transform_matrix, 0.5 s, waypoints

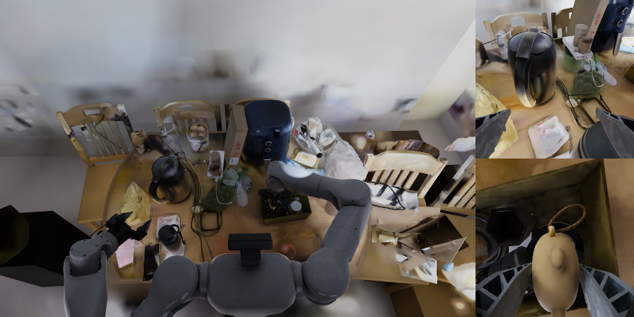R 413 -125 78, 0 0 -100, 12 99 0, 40. L 249 403 305, 75 -32 -57, -37 -93 3, 83. Camera -148 17 1300, 55 2 -83, -1 -100 -2
right matrix: -0.993 0.116 -0.001 0.413 0.116 0.993 0.000 -0.125 0.001 0.000 -1.000 0.078; gripper: 0.040
left matrix: 0.543 -0.368 0.755 0.249 -0.189 -0.929 -0.317 0.403 0.818 0.030 -0.574 0.305; gripper: 0.083

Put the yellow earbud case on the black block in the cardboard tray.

right matrix: -0.993 0.115 -0.001 0.412 0.115 0.993 -0.001 -0.125 0.001 -0.001 -1.000 0.068; gripper: 0.000
